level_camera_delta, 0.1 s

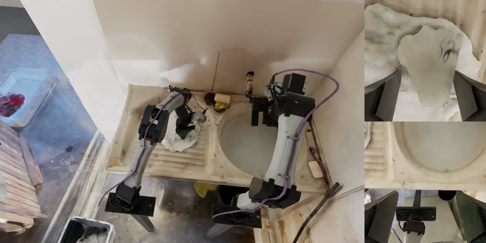R 328 673 431, 6 87 49, 100 -1 -9, 87. L 34 1002 583, 39 86 -32, -13 -29 -95, 78. Camera 998, 2 84 55, 100 -2 0

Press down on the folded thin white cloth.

R500500500 L500479485501500501501
